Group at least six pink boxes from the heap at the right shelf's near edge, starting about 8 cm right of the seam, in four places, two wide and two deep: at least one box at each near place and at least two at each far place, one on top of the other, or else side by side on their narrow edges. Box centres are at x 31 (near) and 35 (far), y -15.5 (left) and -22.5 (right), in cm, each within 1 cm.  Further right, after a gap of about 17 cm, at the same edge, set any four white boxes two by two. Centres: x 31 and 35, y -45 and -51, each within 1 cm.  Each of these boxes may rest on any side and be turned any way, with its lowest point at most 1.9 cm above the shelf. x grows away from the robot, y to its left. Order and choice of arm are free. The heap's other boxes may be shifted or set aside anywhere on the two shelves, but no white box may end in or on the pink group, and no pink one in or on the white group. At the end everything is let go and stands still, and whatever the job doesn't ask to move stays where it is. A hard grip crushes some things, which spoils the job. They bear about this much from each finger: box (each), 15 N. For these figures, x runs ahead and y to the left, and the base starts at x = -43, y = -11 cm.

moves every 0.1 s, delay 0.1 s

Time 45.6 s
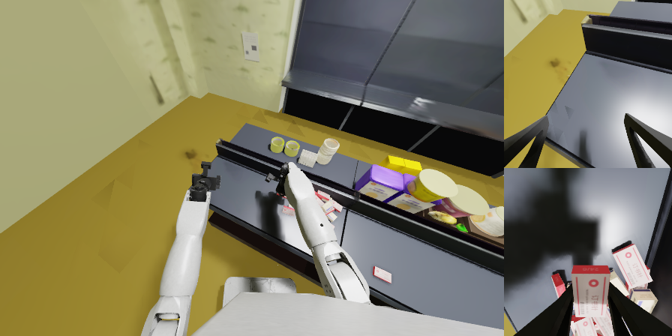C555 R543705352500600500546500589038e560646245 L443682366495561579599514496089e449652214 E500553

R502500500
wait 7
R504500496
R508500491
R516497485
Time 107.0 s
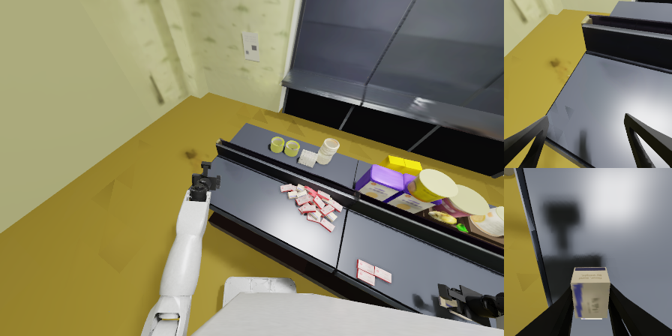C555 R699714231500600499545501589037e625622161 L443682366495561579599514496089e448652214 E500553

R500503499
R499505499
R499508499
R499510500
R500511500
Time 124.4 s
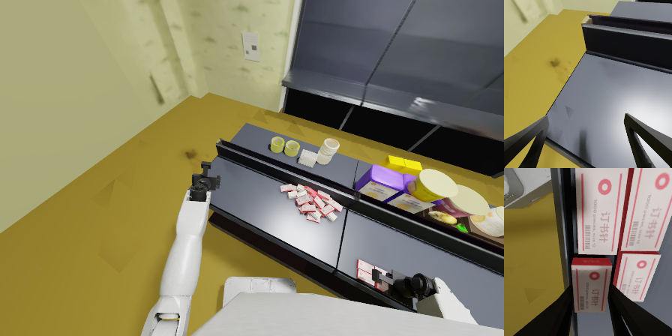C555 R645721244500600499544501590038e604628151 L443682366495561579599514496089e449652214 E500553

R499507501
R500503501501500500507
R499501502501500500507
R499501501500500500506
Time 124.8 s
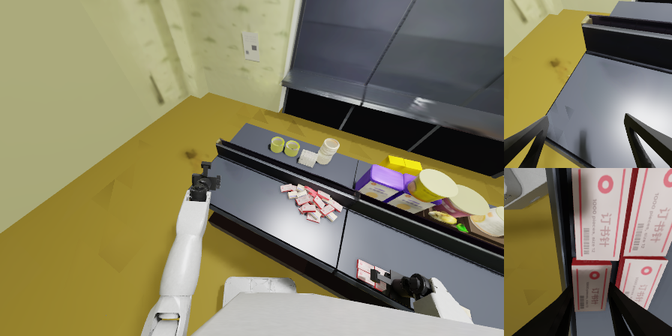C555 R645723244500600499544501590042e604629152 L443682366495561579599514496089e448652214 E500553

hold
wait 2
R500498499
R500496497
R500490498e493500496
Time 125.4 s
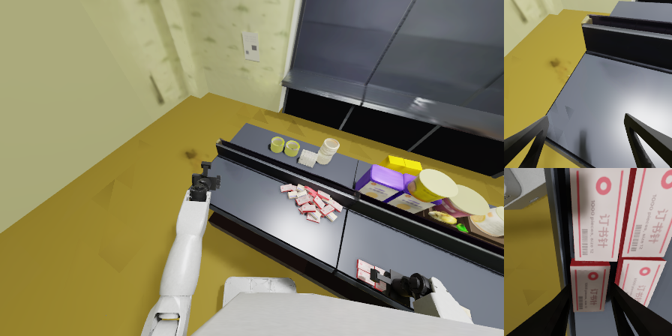C555 R645723245500600499544500590045e603629152 L443682366495561579599514496089e448652214 E500553

R500485498e493500495
R499478499
R499473499
R501476498
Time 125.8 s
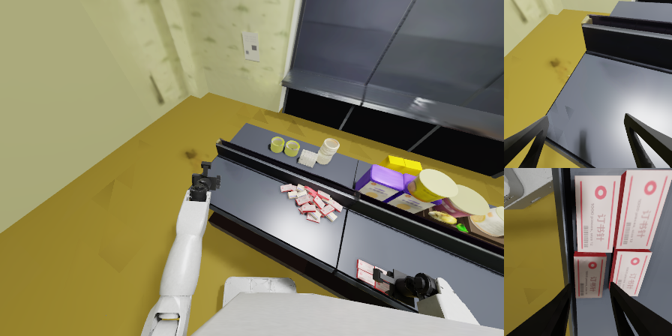C555 R645716245500600499544500590045e602628151 L443682366495561579599514496089e448652214 E500553

R501483498
R500492499e494501498
R500497498e494503500
hold
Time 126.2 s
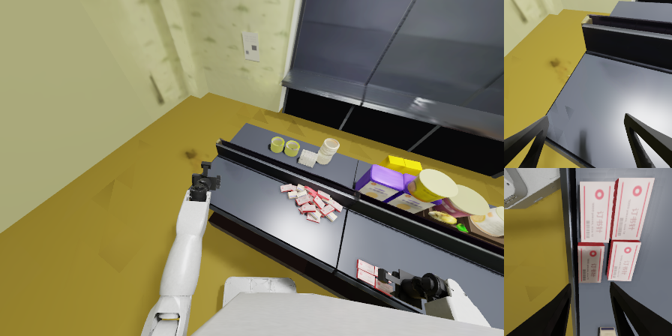C555 R645710244501600499544500590045e602627149 L443682366495561579599514496089e448652214 E500553

hold
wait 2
R496499505500497500500
R494498509499495499500
R487496517497490499500
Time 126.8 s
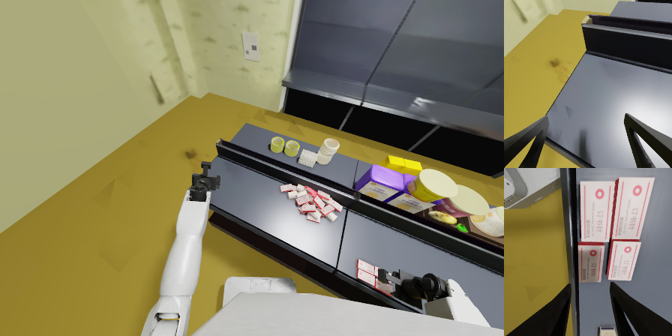C555 R644710244500600499543501590045e602627150 L443682366495561579599514496089e448652214 E500553

R484493524497486499500
R483490530497483498537e518504519
R483489531497482498537e520504522
R481491531497483499524
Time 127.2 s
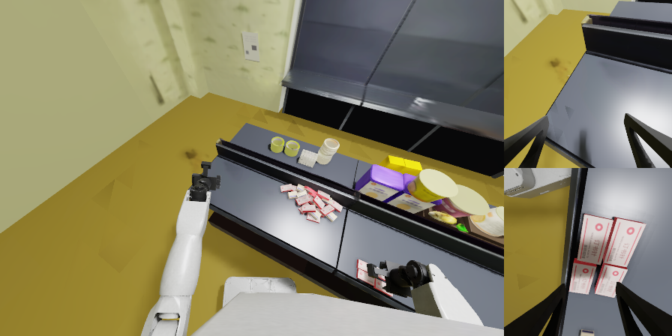C555 R637709252502600493524506597068e607628155 L443682366495561579599514496089e449652214 E500553

R482491531496483498506
R484492531496483497500
R483493532497482498500e533496531
R484493531497483498500e536494533
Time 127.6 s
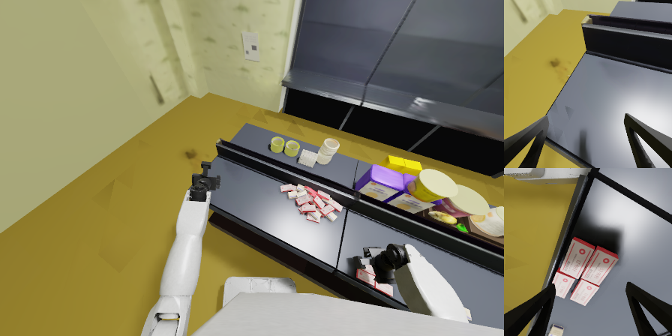C555 R627707263505599488500512599082e615630164 L443682366495561579599514496089e449652214 E500553

R485491531496482497500
R486490533496482498500
R483492534497483499500e524498542
R481494532496483498500e525495544
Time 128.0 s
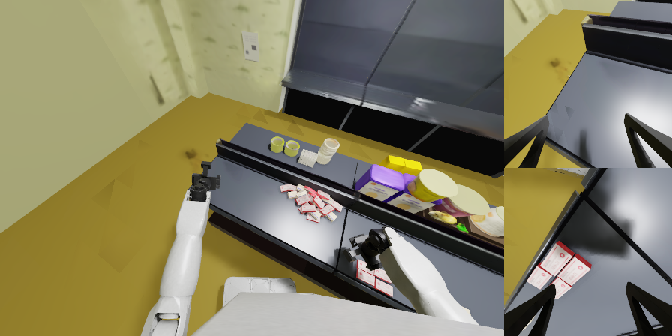C555 R619705274510598484475518595082e625629177 L443682366495561579599514496089e449652214 E500553

R486492532496483497500
R488490536498483497500
R483492536498483498500e513497546
R478495532496483499500e514495547
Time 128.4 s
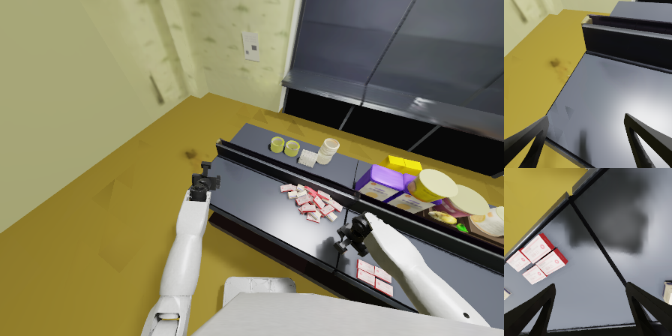C555 R611703285516597481454525585082e631630193 L443682366495561579599514496089e449652214 E500553

R483494533496482498500e511495549
R485491538496482497500e505497550
R480490540497481499500e501498551
R476492538496480499500e497499551
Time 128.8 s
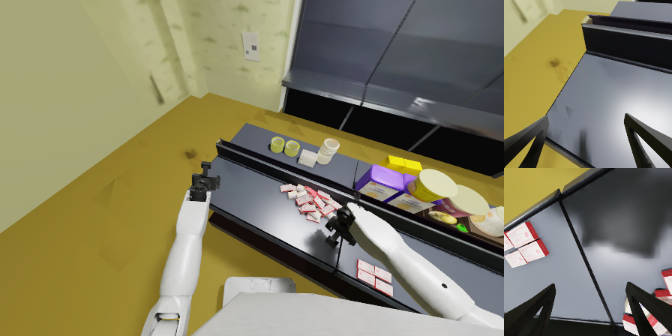C555 R603703294522595479437530571082e633629208 L443682366495561579599514496089e449652214 E500553

R477493539495480498500e495498552
R477493540495480498500e493497553
R475493542496479499500e491496554
R472493543496478499500e488495554
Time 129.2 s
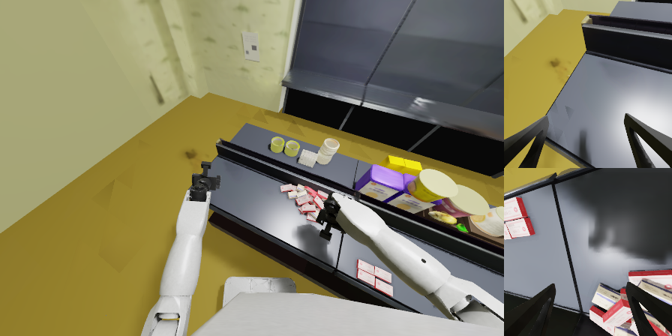C555 R596702304528593478423536552082e632628223 L443682366495561579599514496089e449652214 E500553

R471493542495478499500e486494554
R472493543495479499500e484493554
R471493544496480499500e482491554
R471494544497484499500e480491552
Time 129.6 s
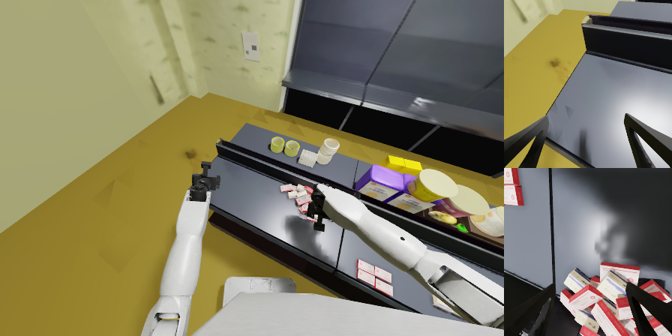C555 R587702314534592480413539530082e629627239 L443682366495561579599514496089e449652214 E500553

R471495542498487499500e478491549
R472495541499490499500e478490546
R475496537500493500500e480490540
R484496525501497500500
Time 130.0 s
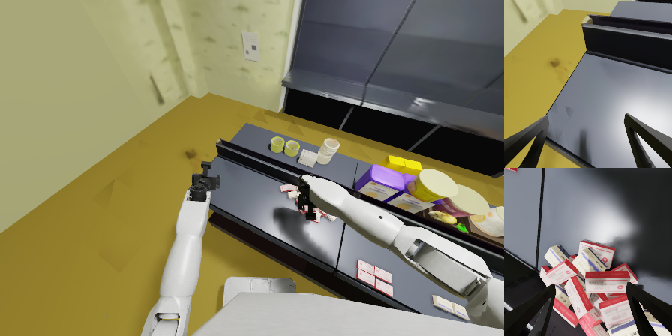C555 R578701327539590482410541514082e623624254 L443682366495561579599514496089e449652214 E500553

R492502516500499500500
R497511508499498500500e497489518
R499511503e503484518
R503505504
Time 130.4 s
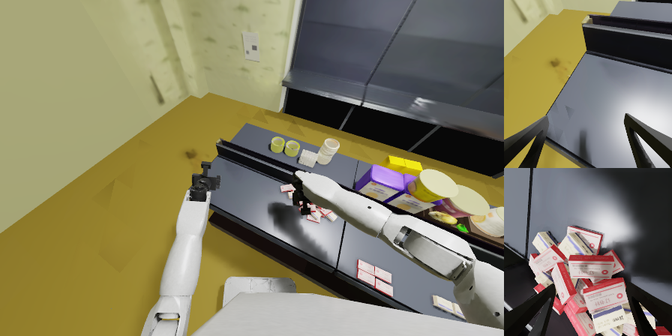C555 R574704331539590483409541509082e619622262 L443682366495561579599514496089e449652214 E500553

R508500509
R510505503e508486510
R508510496e508485511
R508506499
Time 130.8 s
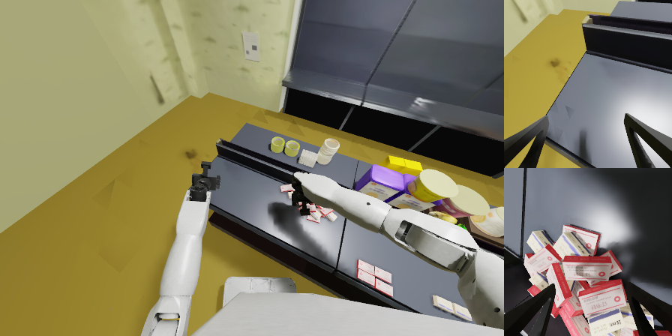C555 R574707331539591483409541509082e620618266 L443682366495561579599514496089e449652214 E500553

R506498507
R505501505e503489509
R504506500e503489510
R506503502
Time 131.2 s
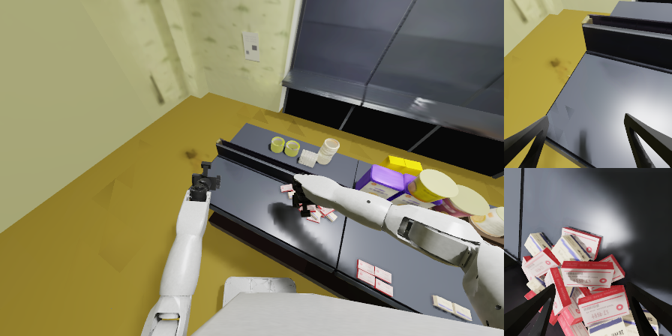C555 R575709331539590483409541509082e622615268 L443682366495561579599514496089e449652214 E500553

R504498505
R503499502
hold
R502501500
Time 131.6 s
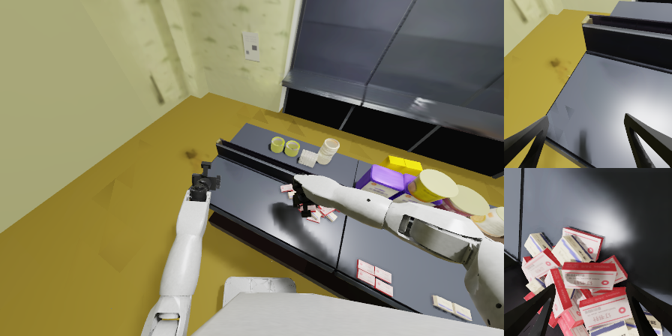C555 R576709332539590483409541509082e622614270 L443682366495561579599514496089e449652214 E500553

hold
hold
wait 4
R501501501
R502502502500501500500
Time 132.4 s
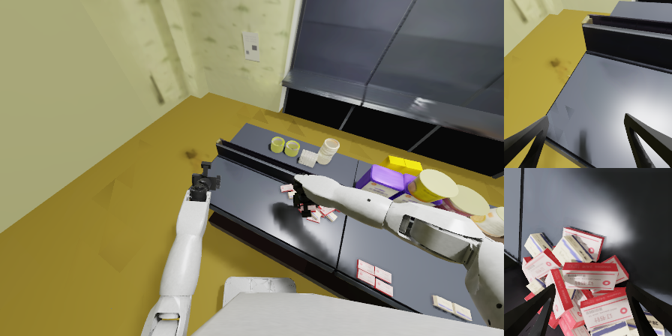C555 R576709332539591483409541510082e622614270 L443682366495561579599514496089e449652214 E500553

R502505500
R501507499e500494506
R502510498e500494506
R504509499
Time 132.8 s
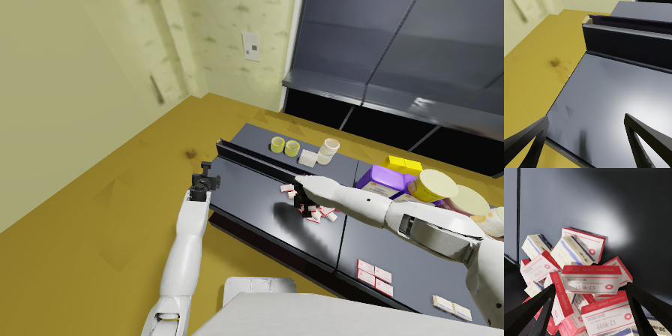C555 R578712331539590483409541511082e622613270 L443682366495561579599514496089e449652214 E500553

R503506503
R501506500
R499504499500500500495
R497502499500500501495
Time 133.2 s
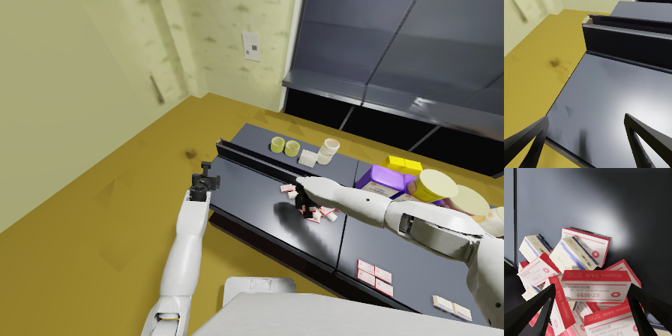C555 R580714332539590483410541512081e622612271 L443682366495561579599514496089e449652214 E500553

R497502498500500501494e500497503
R498501498500499500494
R499500500500499499494
R498498502500500500494
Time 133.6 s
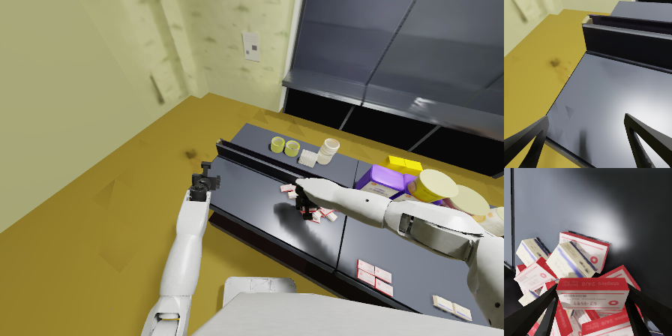C555 R580716331539591483410541512072e623612271 L443682366495561579599514496089e449652214 E500553

R498499500500500500495
hold
hold
hold
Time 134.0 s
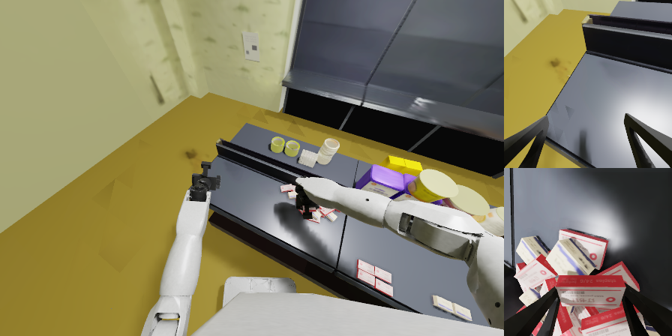C555 R580715331538591483409541512068e622612271 L443682366495561579599514496089e449652214 E500553

R500497501
R501493502
R501487502
R501484501
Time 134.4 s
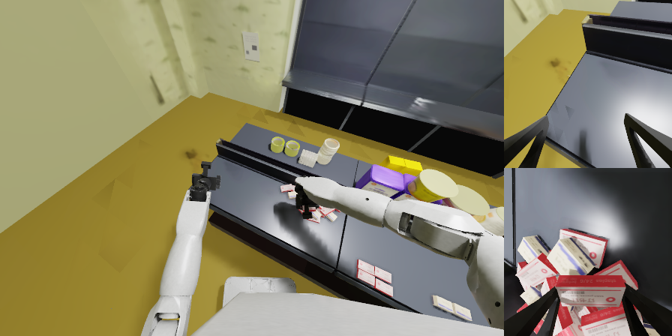C555 R579714332539591483409541511068e623611272 L443682366495561579599514496089e449652214 E500553

R503478501501501502500
R504473502503503504500
R504472501505504507500
R505473499505505509500e529478492
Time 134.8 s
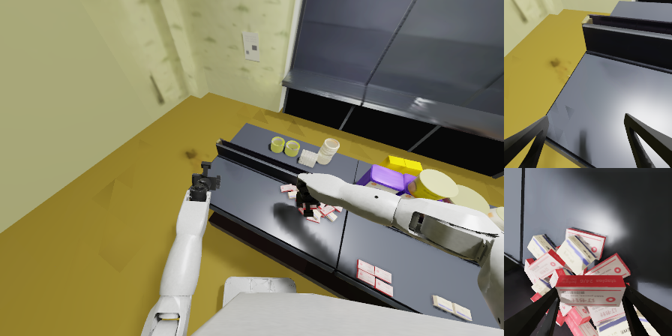C555 R577705332534593485408537514068e628608271 L443682366495561579599514496089e449652214 E500553

R505480497504505508500e524481494
R507484501503503504500
R504491503502502502500
R501498500
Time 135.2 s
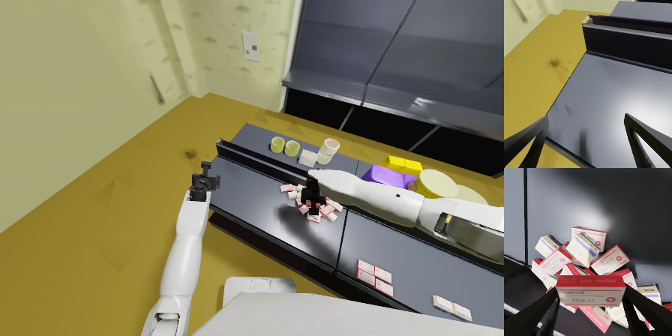C555 R579698331526596488406528521068e635602268 L443682366495561579599514496089e449652214 E500553

hold
hold
hold
R504500495
R508501491
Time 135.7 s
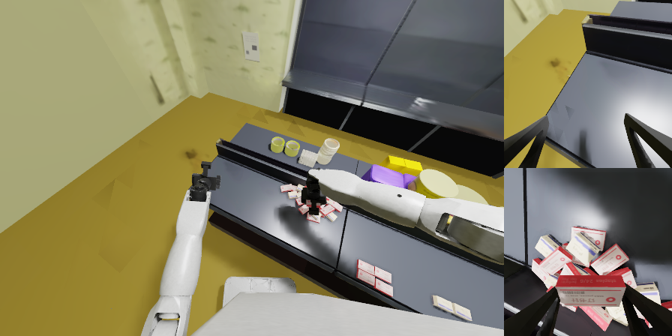C555 R579697331525596488406527521068e637601267 L443682366495561579599514496089e449652214 E500553

R517501483502501501500
R525501478503502501500
R531501472502503500500
R532501471502503500500
